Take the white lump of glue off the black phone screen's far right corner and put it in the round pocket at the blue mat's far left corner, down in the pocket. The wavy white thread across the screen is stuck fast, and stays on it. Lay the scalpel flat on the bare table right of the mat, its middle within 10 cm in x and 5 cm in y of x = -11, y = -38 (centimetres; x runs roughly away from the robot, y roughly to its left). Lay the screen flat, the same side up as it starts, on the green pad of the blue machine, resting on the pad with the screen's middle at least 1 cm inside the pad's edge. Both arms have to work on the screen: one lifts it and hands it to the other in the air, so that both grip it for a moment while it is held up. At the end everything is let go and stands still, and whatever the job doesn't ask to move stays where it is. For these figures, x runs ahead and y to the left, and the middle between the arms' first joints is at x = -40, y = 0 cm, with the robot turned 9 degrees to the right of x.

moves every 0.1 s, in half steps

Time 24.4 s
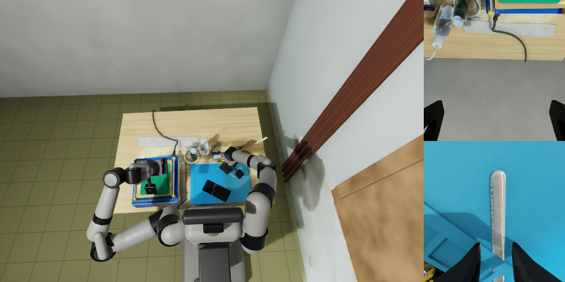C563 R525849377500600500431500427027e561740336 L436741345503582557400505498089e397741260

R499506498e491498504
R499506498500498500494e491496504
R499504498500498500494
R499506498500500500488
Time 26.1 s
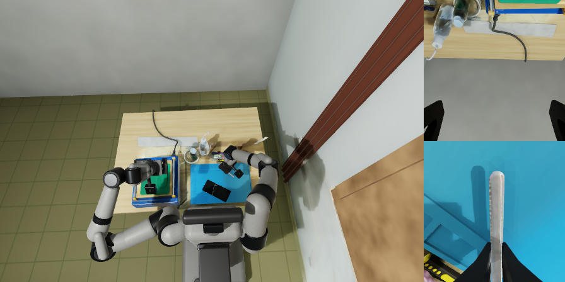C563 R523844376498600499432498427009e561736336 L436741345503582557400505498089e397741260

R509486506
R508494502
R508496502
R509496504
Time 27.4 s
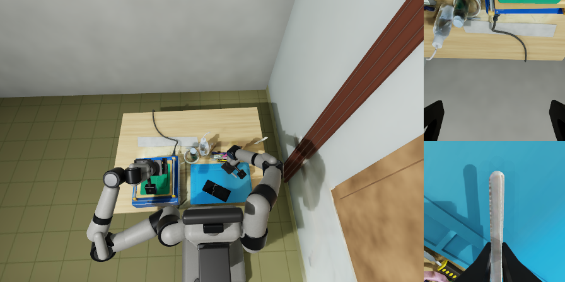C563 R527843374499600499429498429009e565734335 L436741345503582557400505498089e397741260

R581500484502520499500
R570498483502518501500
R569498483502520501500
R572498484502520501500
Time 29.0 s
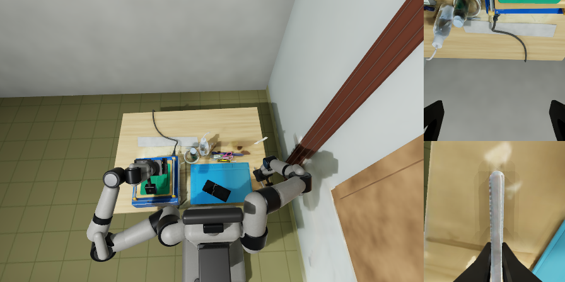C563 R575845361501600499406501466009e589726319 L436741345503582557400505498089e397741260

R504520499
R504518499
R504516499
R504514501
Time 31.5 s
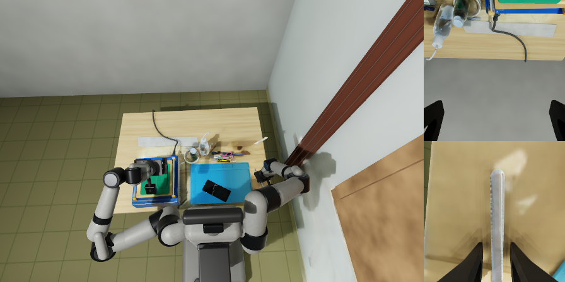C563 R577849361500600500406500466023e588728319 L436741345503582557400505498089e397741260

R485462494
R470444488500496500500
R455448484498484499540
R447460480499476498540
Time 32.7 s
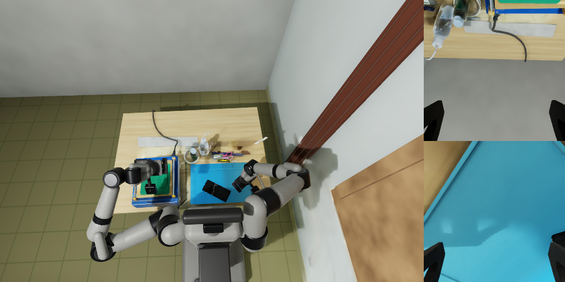C563 R544838350498600499426498433089e586722321 L436741345503582557400505498089e397741260

R436500475501472496500
R438500476501474498500
R436498477501472498500e479522517
R442500477499472496500e479524517
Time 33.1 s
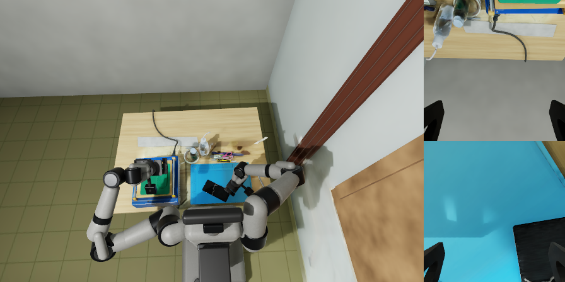C563 R532838345500600500439500420089e581725325 L436741345503582557400505498089e397741260

R442502477498476499500
R457502483500484500500
R470500488501488498500
R474502487501488498500
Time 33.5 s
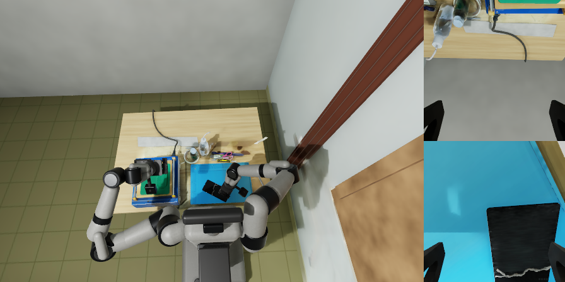C563 R525839343500600500447500415089e578728328 L436741345503582557400505498089e397741260

R475502485500488500500
R479502486501488498500
R487502486499490498500
R488502489499492498500
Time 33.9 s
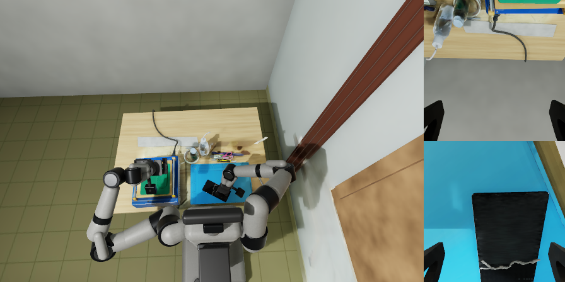C563 R519839342499600500452499412089e576729329 L436741345503582557400505498089e397741260

R492502490501492498500
R492502490501492498500
R492502490499494498500
R492502490499494498500
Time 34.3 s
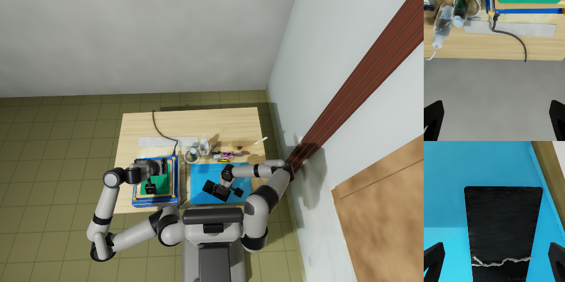C563 R517839341499600499456499410089e574730330 L436741345503582557400505498089e397741260

R498502493
R503500495
R505500495
R505502495
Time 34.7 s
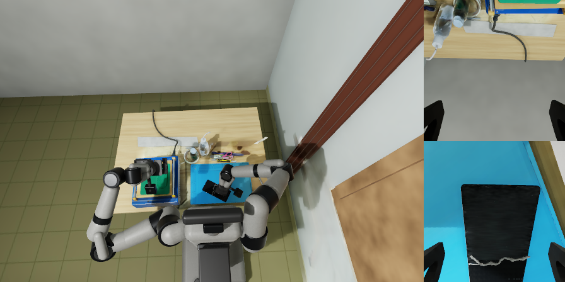C563 R516839340499600499456499410089e574730330 L436741345503582557400505498089e397741260

R503502497
R503502497
hold
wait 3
R501514498
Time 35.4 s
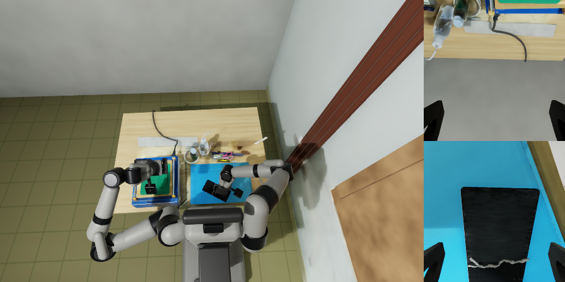C563 R517839340500600499457499410089e574731330 L436741345503582557400505498089e397741260

R501526496500502500500
R500530494
R500520500
R497514503
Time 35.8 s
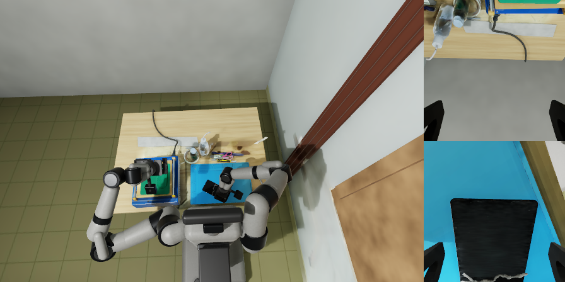C563 R517843338500600498457499410089e573734330 L436741345503582557400505498089e397741260

R495514505502502501500
R497516503
R495514503501504502500
R497512505
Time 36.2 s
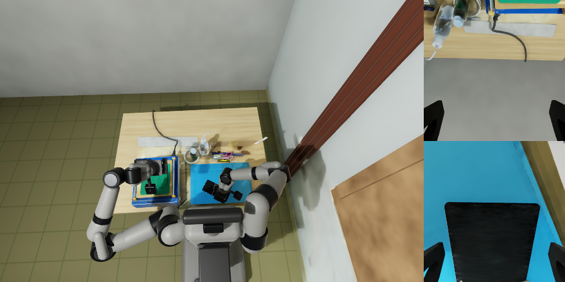C563 R517846338500600498456499410089e572736330 L436741345503582557400505498089e397741260

R498514506
R498512506
R495508503
R495502505
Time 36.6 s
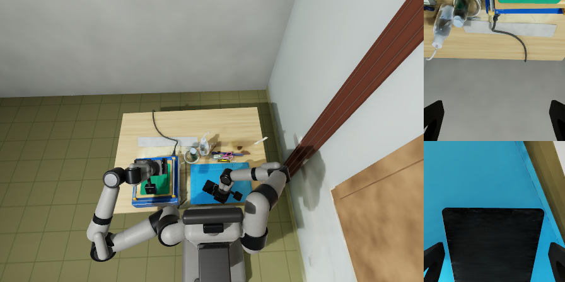C563 R517848338500600499455499410089e572737330 L436741345503582557400505498089e397741260

R497500505
R498500506
R498500506
R500500506
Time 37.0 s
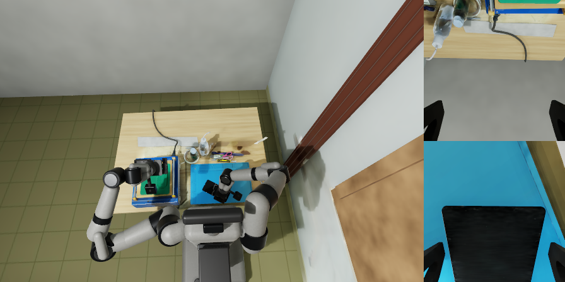C563 R517848338500600499455499411089e572737330 L436741345503582557400505498089e397741260

R501500504
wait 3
R498502501
R498504499
R500506500
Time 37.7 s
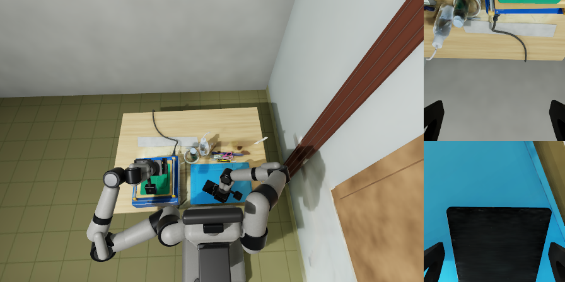C563 R517849339500600500455500411089e572737330 L436741345503582557400505498089e397741260

R497508497
R497506497
R497502497
R497502497500500500473
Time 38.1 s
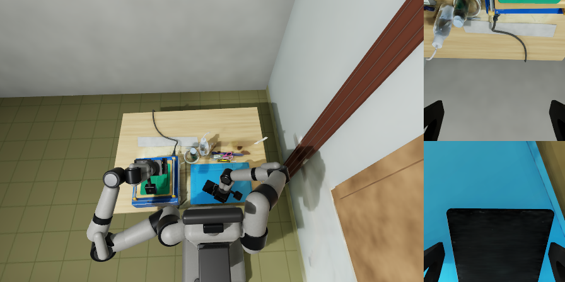C563 R517849340500600500455500411084e572738330 L436741345503582557400505498089e397741260

R497502497500500500473
R496502493498500499484
R498502493498500499487
R499502496500500500487
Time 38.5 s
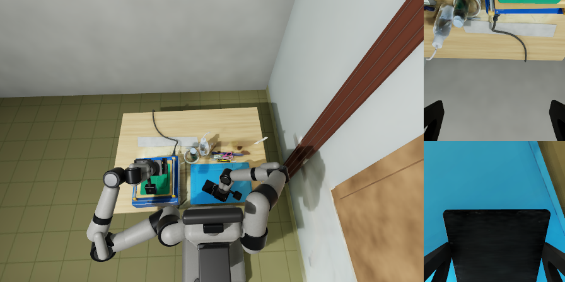C563 R516849340500600500455500411077e571738330 L436741345503582557400505498089e397741260

R501502496500502500487
R501496496
R499488496
R499478498
R500470500
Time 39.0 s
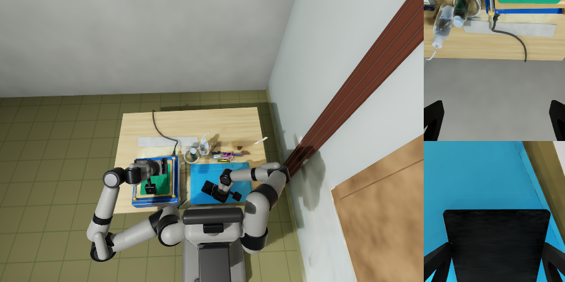C563 R516848338499600499455499411076e572738330 L436741345503582557400505498089e397741260

R505464505
R508460508
R506472508
R504486509
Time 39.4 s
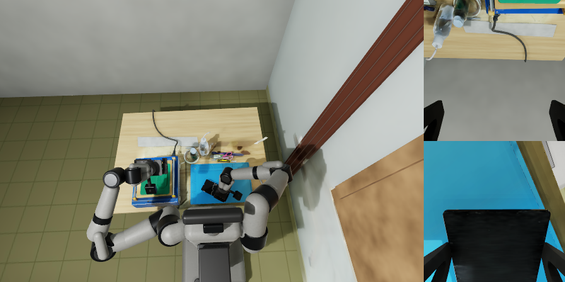C563 R516843338499600499455499411076e573734330 L436741345503582557400505498089e397741260

R502492507
R502492507
R502492507
R502492507
R500494506
